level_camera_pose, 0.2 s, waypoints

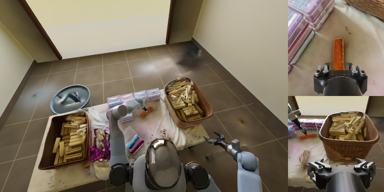R 516 972 355, -30 58 76, 93 2 36, 103. L -4 1190 714, 23 95 22, 69 0 -72, 53. Camera 1238, -2 79 62, 100 2 0
R629743339470558576593502536103 L499798429523595522569500428053

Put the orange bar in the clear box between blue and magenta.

L499799429522595521570500428052
